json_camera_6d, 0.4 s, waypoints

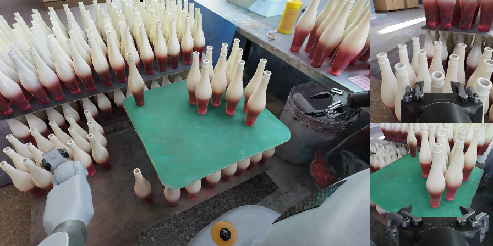R 451 -64 737, -69 7 72, 54 -62 57, 102. L -582 139 874, -69 -13 72, 65 -56 52, 59. Camera 705, 0 -68 -74
{"right": {"position": [0.451, -0.064, 0.737], "rotation": [-0.483, -0.783, -0.392, 0.537, -0.618, 0.574], "gripper": 0.102}, "left": {"position": [-0.582, 0.139, 0.874], "rotation": [-0.335, -0.818, -0.467, 0.646, -0.560, 0.518], "gripper": 0.059}}

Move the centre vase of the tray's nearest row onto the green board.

{"right": {"position": [0.451, -0.064, 0.737], "rotation": [-0.483, -0.783, -0.392, 0.537, -0.618, 0.574], "gripper": 0.102}, "left": {"position": [-0.582, 0.139, 0.874], "rotation": [-0.333, -0.819, -0.467, 0.648, -0.559, 0.518], "gripper": 0.005}}
